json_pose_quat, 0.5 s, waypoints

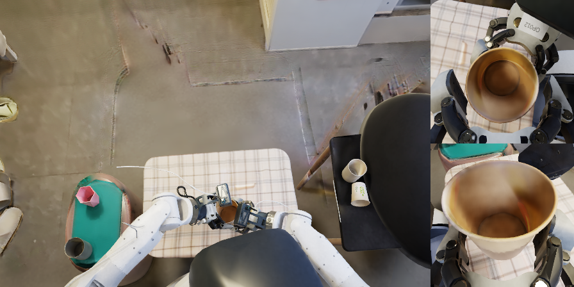R 333 -15 160, 34 87 -37, 94 -34 7, 89. L 331 -15 201, 9 -80 -60, -98 -16 7, 107. Camera 58 41 1375, 41 -2 -91, -7 -100 -1
{"right": {"position": [0.333, -0.015, 0.160], "rotation": [0.300, -0.666, -0.490, -0.476], "gripper": 0.089}, "left": {"position": [0.331, -0.015, 0.201], "rotation": [0.312, 0.691, -0.566, 0.323], "gripper": 0.107}}

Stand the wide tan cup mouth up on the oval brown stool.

{"right": {"gripper": 0.087}, "left": {"position": [0.331, -0.014, 0.199], "rotation": [0.311, 0.693, -0.566, 0.322], "gripper": 0.097}}
